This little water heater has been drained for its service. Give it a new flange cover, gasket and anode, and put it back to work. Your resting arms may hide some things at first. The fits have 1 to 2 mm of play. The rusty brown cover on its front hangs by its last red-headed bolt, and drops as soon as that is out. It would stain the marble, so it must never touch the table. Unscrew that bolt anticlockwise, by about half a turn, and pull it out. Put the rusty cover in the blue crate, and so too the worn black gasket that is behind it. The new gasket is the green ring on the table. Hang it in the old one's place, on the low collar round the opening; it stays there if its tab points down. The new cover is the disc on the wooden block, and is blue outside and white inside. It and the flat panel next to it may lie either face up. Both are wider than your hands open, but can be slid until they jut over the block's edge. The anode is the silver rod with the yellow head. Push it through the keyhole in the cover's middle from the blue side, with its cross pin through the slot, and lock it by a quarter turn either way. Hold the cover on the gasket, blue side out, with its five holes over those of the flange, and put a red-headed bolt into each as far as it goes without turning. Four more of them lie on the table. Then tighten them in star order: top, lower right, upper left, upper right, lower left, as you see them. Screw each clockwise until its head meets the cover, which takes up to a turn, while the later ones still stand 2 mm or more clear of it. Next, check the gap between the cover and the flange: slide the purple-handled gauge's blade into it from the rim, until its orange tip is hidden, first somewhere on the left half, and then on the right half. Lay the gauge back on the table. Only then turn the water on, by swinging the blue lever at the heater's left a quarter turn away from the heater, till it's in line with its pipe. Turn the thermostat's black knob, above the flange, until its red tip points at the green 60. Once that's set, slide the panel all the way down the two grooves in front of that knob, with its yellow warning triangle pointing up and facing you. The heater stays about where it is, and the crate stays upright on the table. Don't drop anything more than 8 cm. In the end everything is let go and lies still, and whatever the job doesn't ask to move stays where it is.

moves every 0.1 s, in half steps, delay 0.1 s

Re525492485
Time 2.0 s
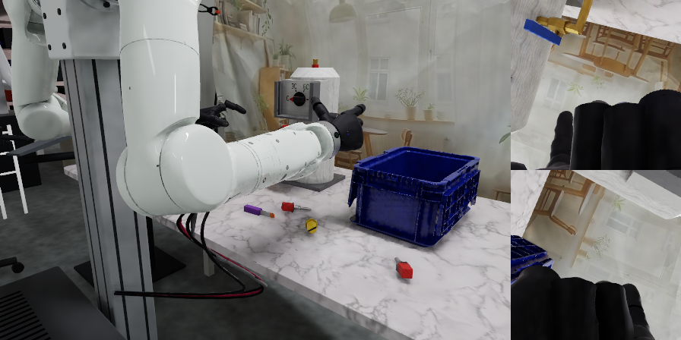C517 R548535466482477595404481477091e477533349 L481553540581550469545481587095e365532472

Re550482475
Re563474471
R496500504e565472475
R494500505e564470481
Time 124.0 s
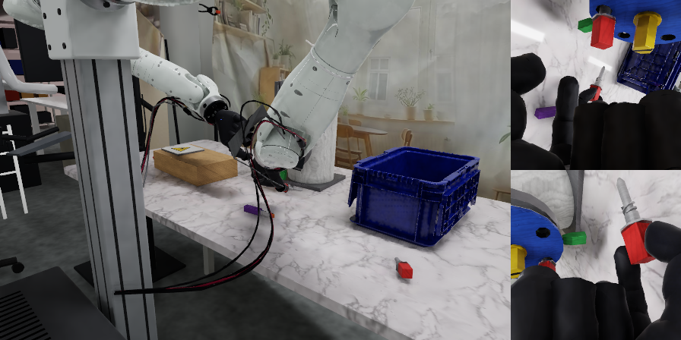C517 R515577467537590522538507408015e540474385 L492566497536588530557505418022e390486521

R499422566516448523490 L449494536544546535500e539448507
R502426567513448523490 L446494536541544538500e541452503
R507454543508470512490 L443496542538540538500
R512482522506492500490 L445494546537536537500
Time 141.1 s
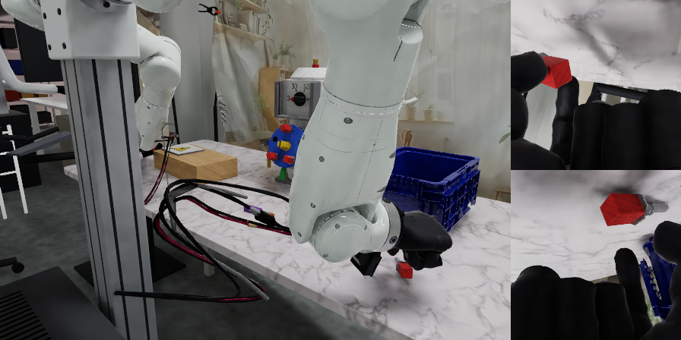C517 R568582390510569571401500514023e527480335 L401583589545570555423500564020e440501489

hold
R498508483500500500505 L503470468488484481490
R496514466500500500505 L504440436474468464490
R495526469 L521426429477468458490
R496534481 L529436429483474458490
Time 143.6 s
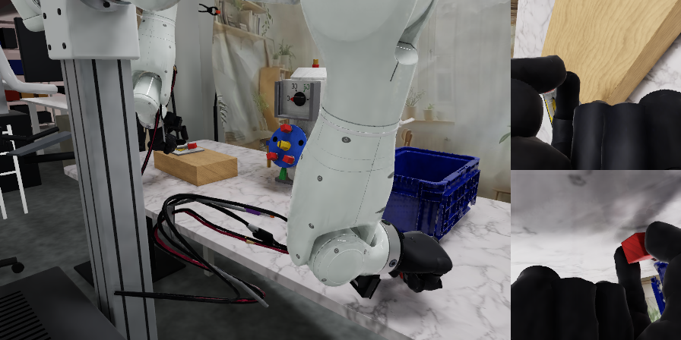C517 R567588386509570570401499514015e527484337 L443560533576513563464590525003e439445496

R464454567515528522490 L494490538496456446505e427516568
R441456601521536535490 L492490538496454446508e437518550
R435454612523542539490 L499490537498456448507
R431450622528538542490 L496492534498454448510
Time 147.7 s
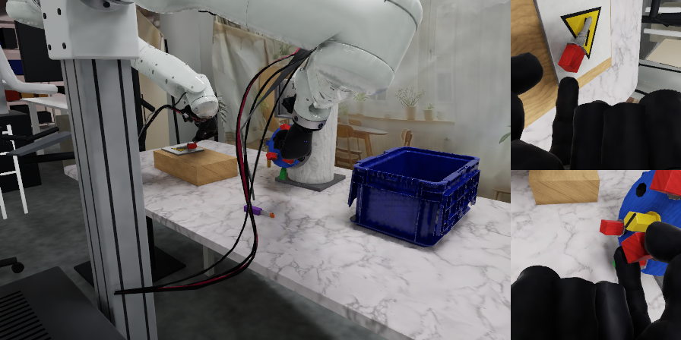C517 R524552484500508600539408507015e534495365 L450565550448585506512501599024e395482522

R508502512
R508504512
R507504510
R507504510
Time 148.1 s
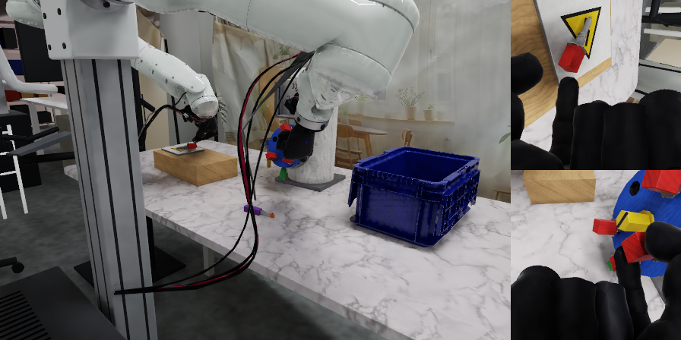C517 R526553486500508600539408507015e534496367 L450565550448585506512501599024e395482522

R507502510
R507502510
R508502509
R508504512
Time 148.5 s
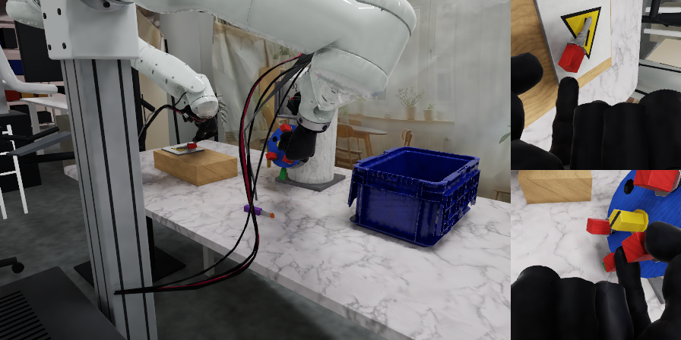C517 R527554488500508600540408507015e534497369 L450565550448585506512501599024e395482522

R507504510
R507504510
R508504509
R508504509
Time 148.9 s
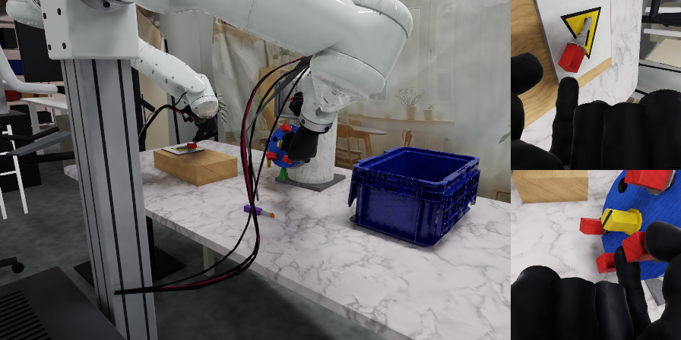C517 R529555490499507600540408507015e534497371 L450565550448585506512501599024e395482522

R508504509
R508504512
R500500500
R500500500
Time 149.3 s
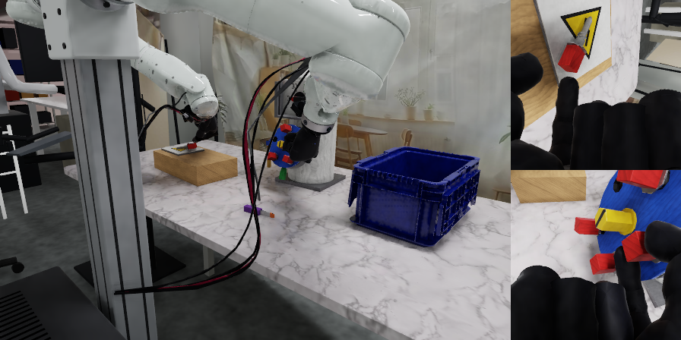C517 R530555491499507600540409507014e534497373 L450565550448585506512501599024e395482522

hold
hold
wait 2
R500500500500498500516 L494502522500510500500
R500500500500498500516 L487506545500518500500
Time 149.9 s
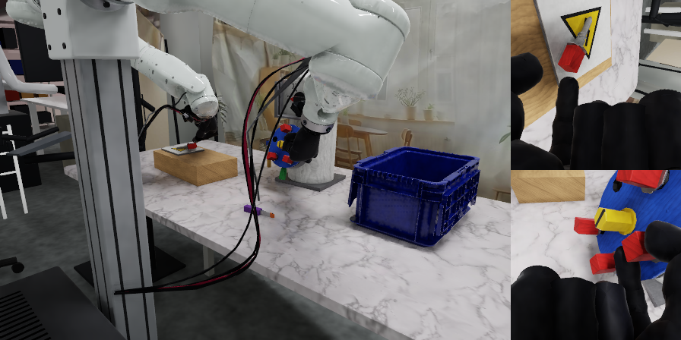C517 R530555491499507600540408507014e534497373 L450565550449585507514501599024e394482522

R500500500500500500512 L477510549501516501500
L479512542501514501500
L483522529500510500500e463526493
L482528519e472532491
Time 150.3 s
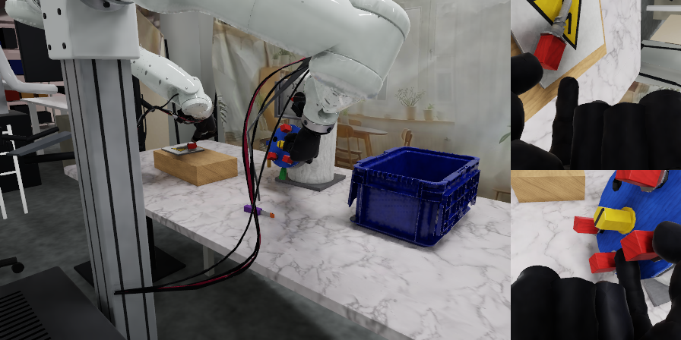C517 R530555491499507600539408507023e534497373 L448567559450585514526500597024e387483521

R484490480 L484536507
R467480459500498497500 L490534504
R470484457496492479500 L496520501500500500474
R480490464494484462500 L500508497500502500474
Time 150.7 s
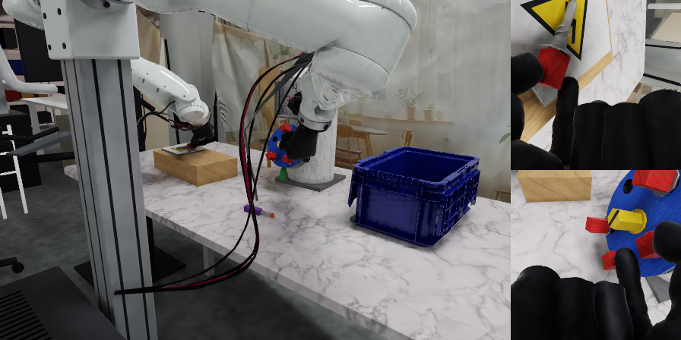C517 R527553487498508600536407508023e535496369 L445573561449585514527500596020e384488520

R491490473495478447500 L501500499500502500488e492514494
R499492476494476438500 L500500500500500500488e490516495
R499492476492474436500 L497502500500498500488
R498494477492474436500
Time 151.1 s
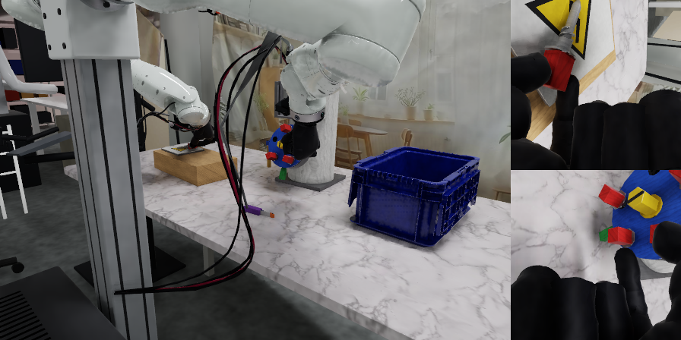C517 R527552481488516598495401515023e536493365 L445573560450585514527500596016e383490519

R499496476492474436500
R497498476491474437500
R498498474492472439500
R498498477494472438500e496508490 Le492514494
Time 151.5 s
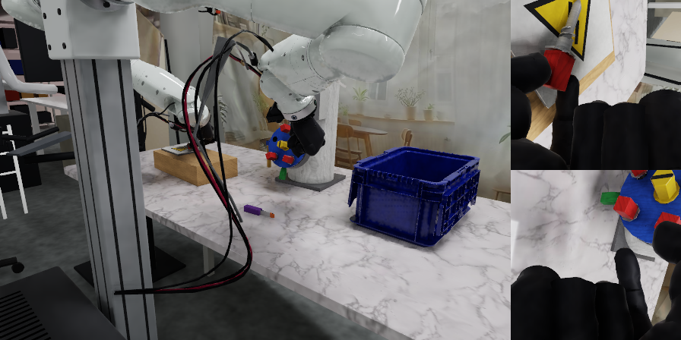C517 R528551476481529594447416515023e536491365 L445573561449585514527500596016e383490519

R499502476494470438500e495508488 Le490514495
R494508476492468442500
R497510476493468443500
R499506479495466442500
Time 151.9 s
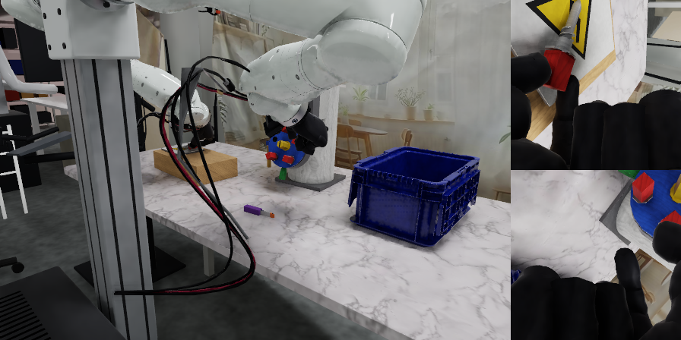C517 R529550473477542588414450501023e536491363 L445573560450585514527500596016e382492519

R501508477493464443500
R502508479493462443500
R504510480492460445500
R506510480492460445500 Le492512494
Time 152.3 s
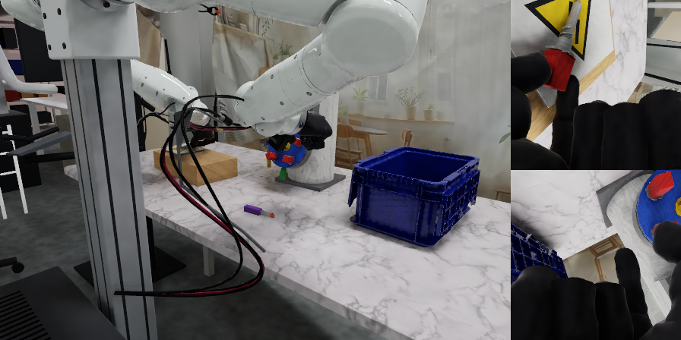C517 R529549470474554580404490476023e536488361 L445573561449585514527500596016e382492519

R508510482492460445500 Le492512494
R509508483492458445500
R510508485493458446500
R513508485493458446500
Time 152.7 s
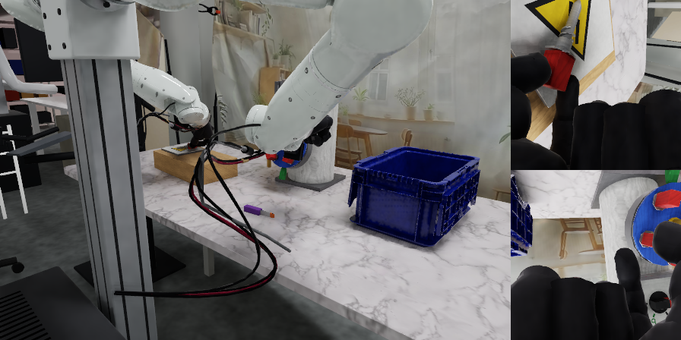C517 R529550467475567570419525447023e537482359 L445573561449585514527500596016e381493518

R515508484491456446500
R518506484489456444500
R520504487491458446500
R520504487489458447500e502474493
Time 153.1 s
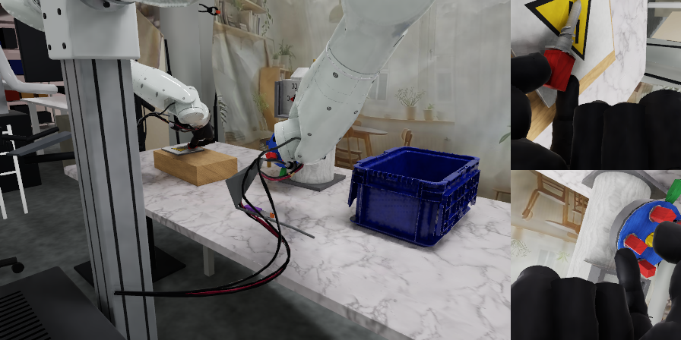C517 R530550465483579559456547424023e539475359 L445573561449585514527500596016e381494518

R520504487488458446500e500474494
R523504487491458446500 Le493510496
R523502489489456447500 Le492512494
R522502491488458446500
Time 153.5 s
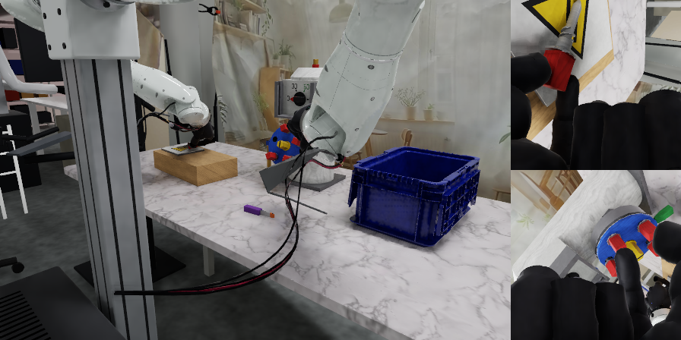C517 R531551462497587549503549413023e539469359 L445573561449585515527500596016e381494518

R522500491486458444500
R520502489488456446500
R523500489488456446500
R522500491488458446500e498468513
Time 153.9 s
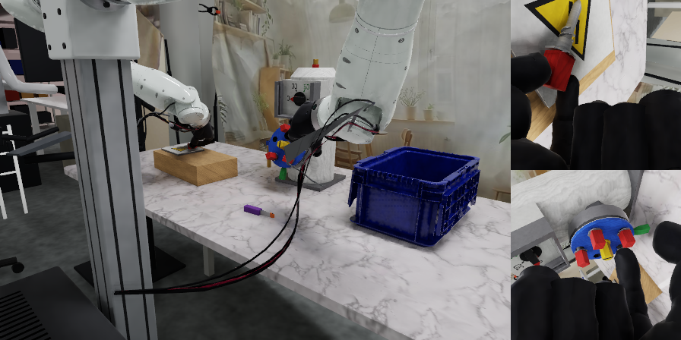C517 R534552460517588544547531418023e540461362 L445573561449585514527500596016e380495517

R520498492488458446500e498468513
R520498492486456447500
R514496498493474469500
R508496500499494490500
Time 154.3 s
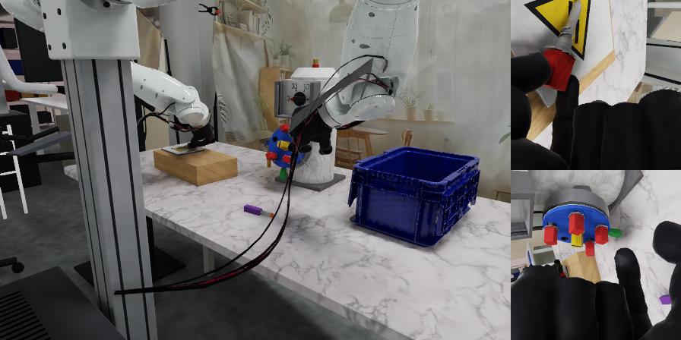C517 R537552458535583544576502435023e539455366 L445573561449585514527500596016e380495517

hold
hold
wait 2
L500476497
L502450496500502497490
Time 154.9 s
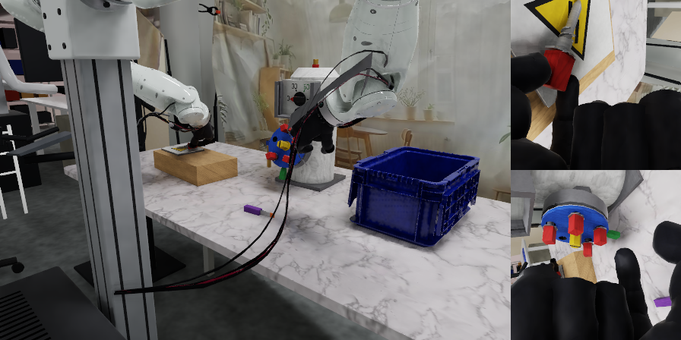C517 R537552458536582544577500436023e539454366 L445573560449585514527500596016e380495517

L526448478502518485490
L545460458504532475490
L558476430504544466490
L565480417506552462490
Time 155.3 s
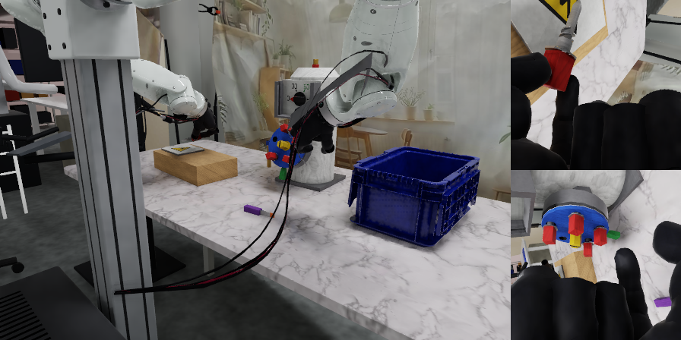C517 R538552458536582544577500436023e539454366 L451564555463590523542493591016e373491517

L565486409506556462490
L564486410503556462490e447516476
L562486412503554462490e457520474
L562486414504552461490
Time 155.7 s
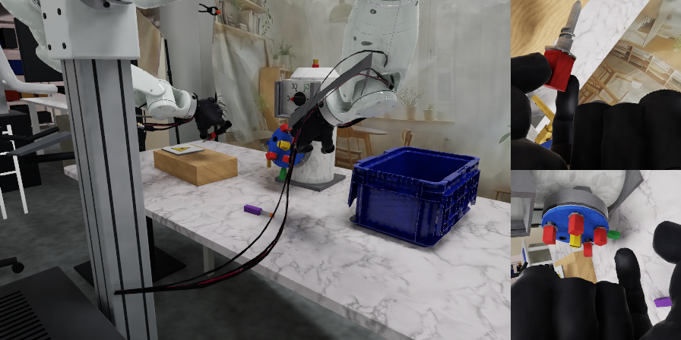C517 R538552458536582544577500436023e539454366 L467559538502594535570473567016e363492514

L564488416504552461490
L565488420504552461490
L566488419506554462490
L569486419506554462490
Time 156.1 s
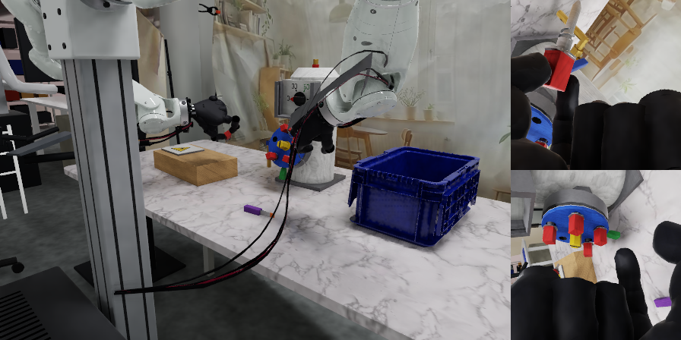C517 R538552458536582544577500436023e539454366 L481555521542586530578449535016e362497511

L571486420504554461490e540556484
L573486423504554461490e556564484
L573486423506552459490
L576484423506552459490
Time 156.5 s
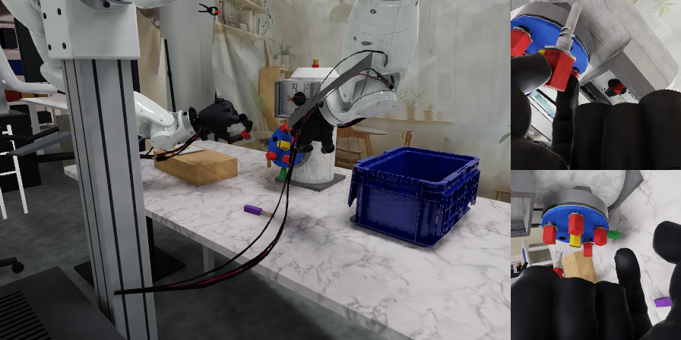C517 R538552458536582544577500436023e539454366 L495551504573568509568427502016e370506509

L548492455504530477490
L522496491502506493490
L503498503
hold
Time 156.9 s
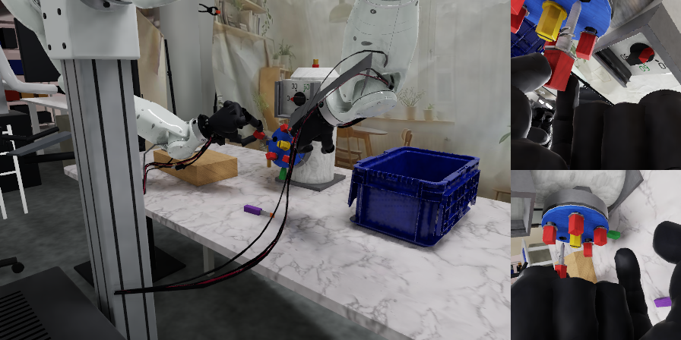C517 R538552458536582544577500436023e539454366 L502550496582557496557418489016e380513507

L503498497
L503498497
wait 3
L504500504499502501490
L508502509
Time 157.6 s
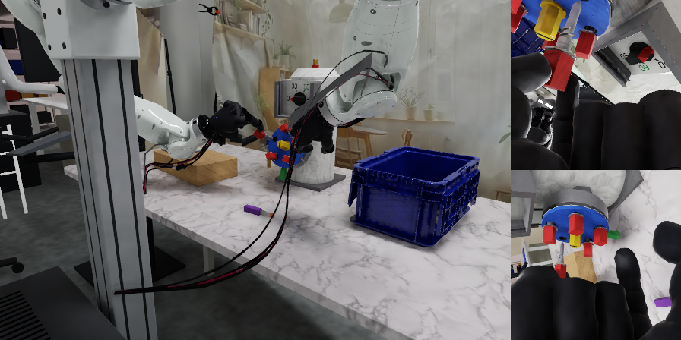C517 R538552458536582544577500436023e539454366 L503550496582557496556418489016e380513507

L508502512
L508502509499502501490
L510504510
L508502509
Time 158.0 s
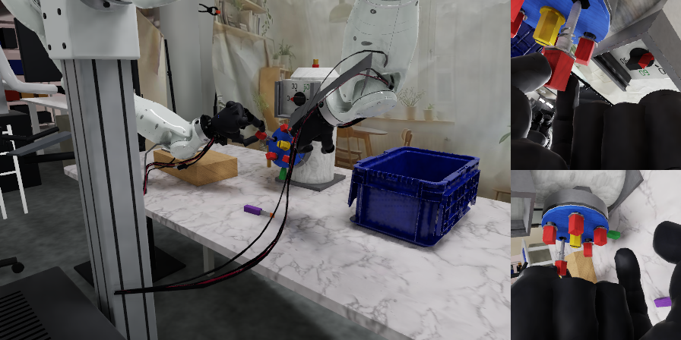C517 R538552458536582544577500436023e539454366 L504551498581558495557419489016e382513507

L507504510
L510504510
L510504510
L508502509
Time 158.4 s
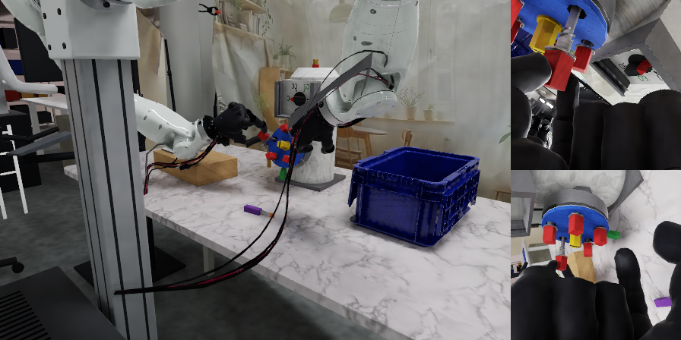C517 R538552458536582544577500436023e539454366 L505552500581558494557419489016e384513507

L508504512
L508504509
L508504509
L510506510
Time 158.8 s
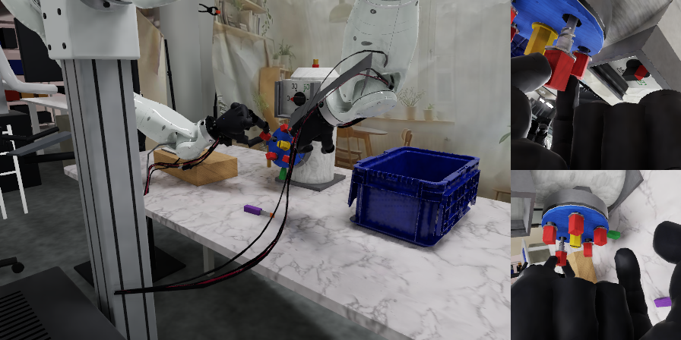C517 R538552458536582544577500436023e539454366 L507552501582557494557418489016e386514506

L507504510
L507504510
L508506512
L508506512
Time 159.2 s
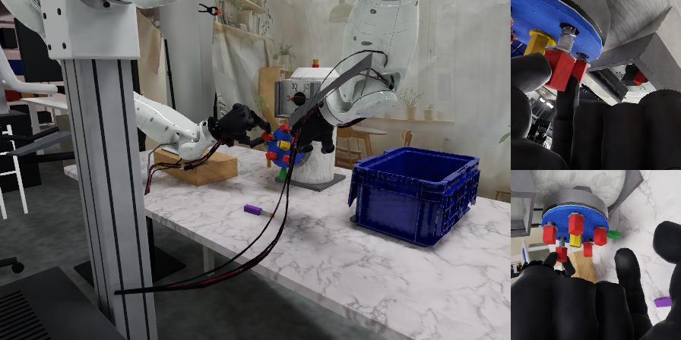C517 R538552458536582544577500436023e539454366 L508553503582557494557418489016e388514506

L508506512
L508506512
L507506510
L508506512
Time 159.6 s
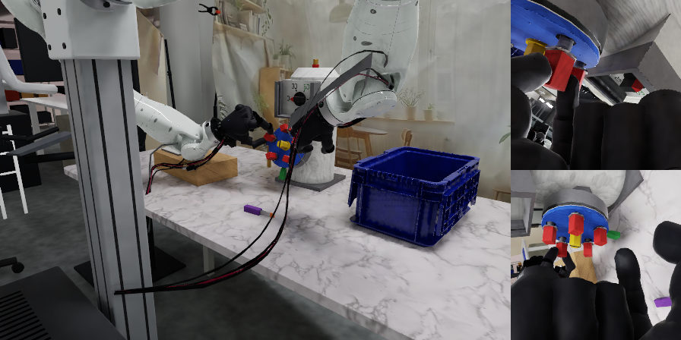C517 R538552458536582544577500436023e539454366 L510554505582557494557418489015e391515505

L509506513
L508506514
L500500500500500500490
L500500500
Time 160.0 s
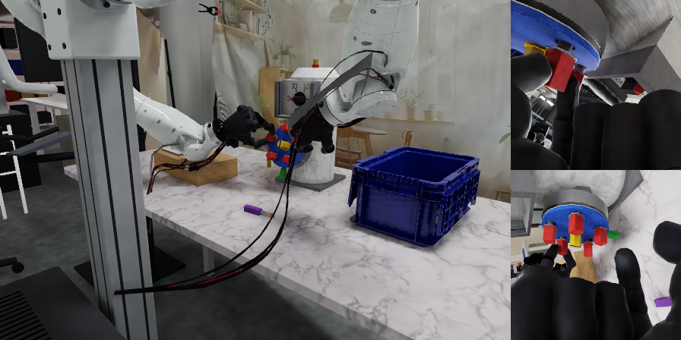C517 R538552458536582544577500436023e539454366 L511554505582557493556418489015e393515505

hold
hold
hold
L500500500500500500514
L500500500500500500514
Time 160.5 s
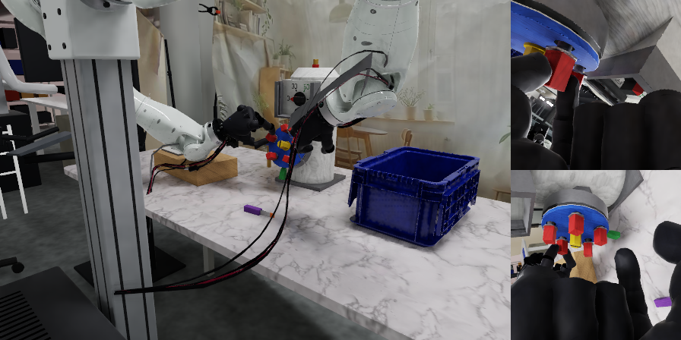C517 R538552458536582544577500436023e539454366 L511554505582557493556418489015e392515505

L500500500500500500511
hold
hold
hold
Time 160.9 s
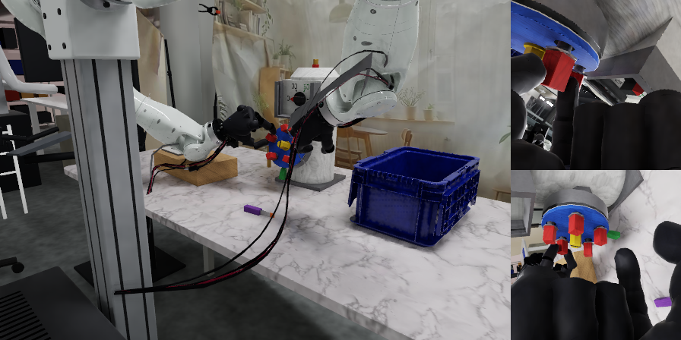C517 R538552458536582544577500436023e539454366 L511554505582557493556418489022e392515505

hold
L484492482
L470484465
L469484461515502508500
L478484468528500515500
L492474480542500518505
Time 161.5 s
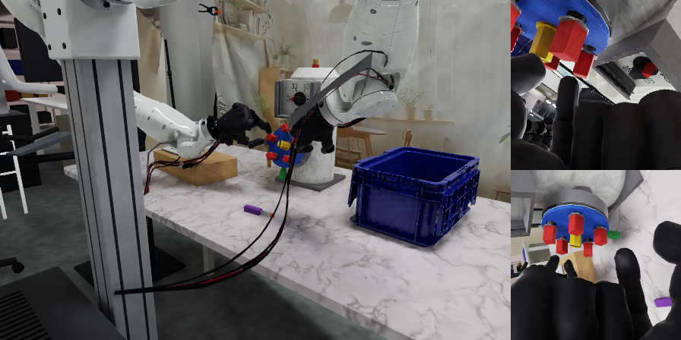C517 R538552458536582544577500436023e539454366 L507552499580561498559421483022e386512508

L501474483553500522505
L509472486557500523500
L512474483556500525500
L518474484557502523500
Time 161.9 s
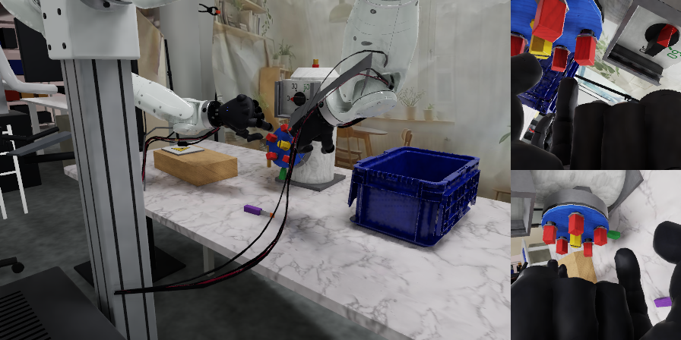C517 R538552458536582544577500436023e539454366 L508549497568569524571444458025e382501514

L523476484559502525500
L530476485557502523500
L535476481556504522500e549482509
L534488496538504514500e541494503
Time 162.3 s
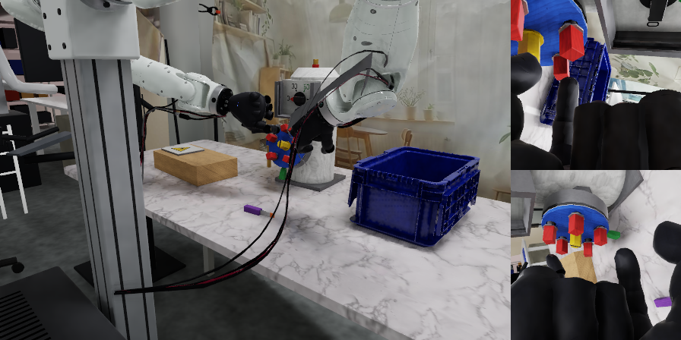C517 R538552458536582544577500436023e539454366 L513546495556564553579480442025e387494518

L532496508518502505500
L516502515507500502500
L505502506
hold
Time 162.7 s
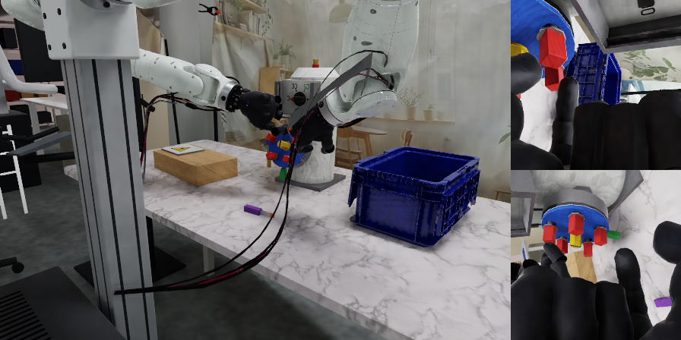C517 R538552458536582544577500436023e539454366 L517545496554559560578491439025e393493518

hold
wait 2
L507504507
L514508515499500499500
L519508520497498497500
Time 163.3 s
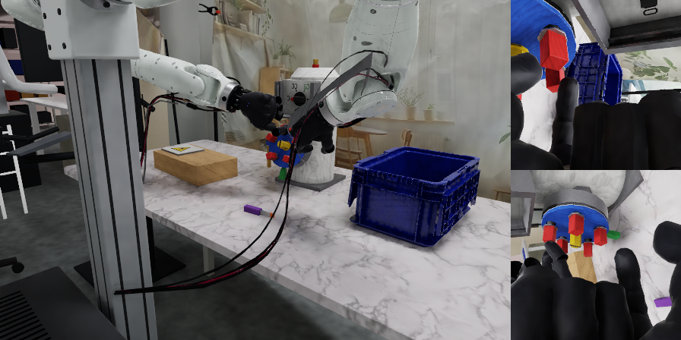C517 R538552458536582544577500436023e539454366 L518545497554560560578491438025e393493518

L519510520
L511506512499498499473
L504502504499498499473
L500500500497500500486
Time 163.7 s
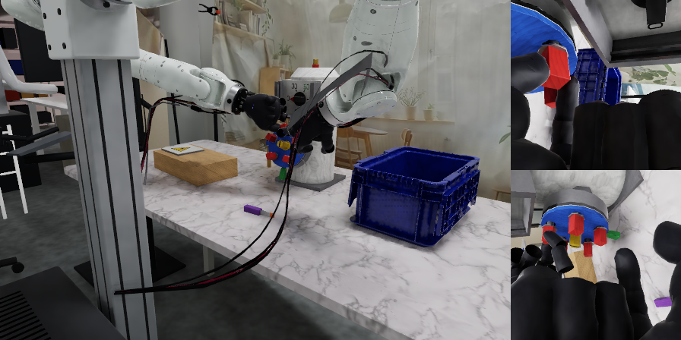C517 R538552458536582544577500436023e539454366 L521546500554559560579489439018e395494518

L500500500500500500487
L501500501500500500487
L501500501518510522490
L501500504534520542490
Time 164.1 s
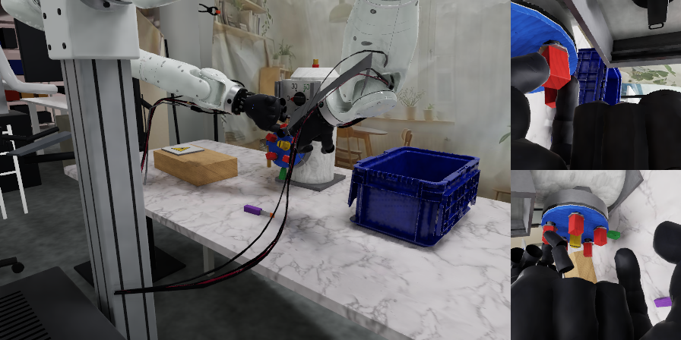C517 R538552458536582544577500436023e539454366 L521547500553560560578492438018e397493518

L501498504544524550490
L501498504544524550490
L504498504545524551490
L504498504545526551490
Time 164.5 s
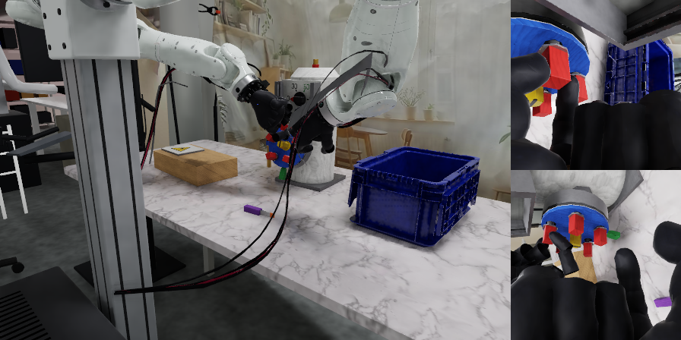C517 R538552458536582544577500436023e539454366 L521547500543558569562536430017e409481518

L504498504544526550490
L504498504545524548490
L504498504546524550490
L503498503545524551490
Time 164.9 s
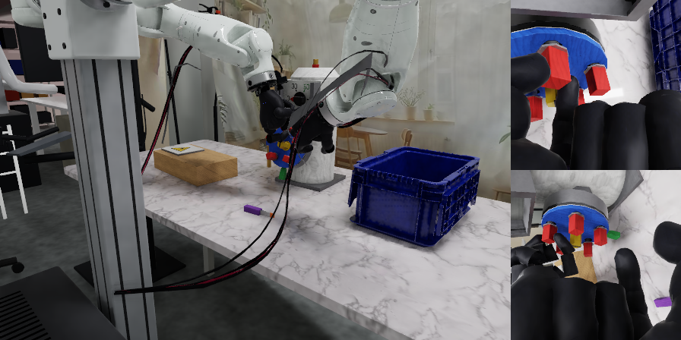C517 R538552458536582544577500436023e539454366 L521547500537550578530573439017e428468511

L503498503527514529517
L503500503511504509517
L500500503501500501513
L498502504
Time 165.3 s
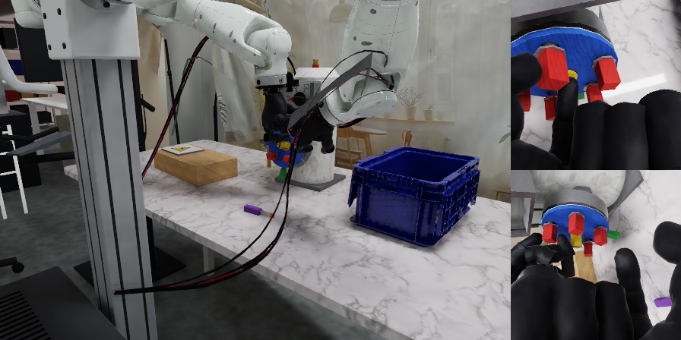C517 R538552458536582544577500436023e539454366 L522547500535544583511586450025e439461502

L498502504
hold
hold
L486494488
L474486472
